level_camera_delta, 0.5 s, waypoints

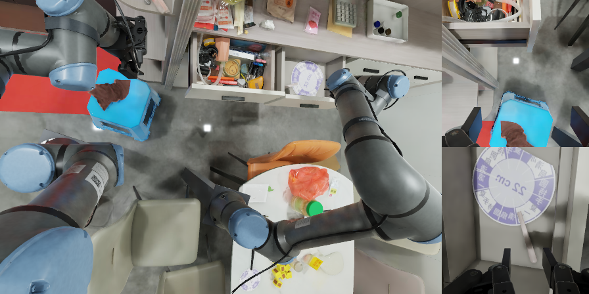R 771 809 258, -1 97 26, 2 26 -97, 35. L -31 738 259, 42 91 0, -1 0 -100, 88. Camera 848, 30 95 -3, 95 -30 0

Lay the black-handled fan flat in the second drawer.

R448497309495543506501 L500500500500500500500
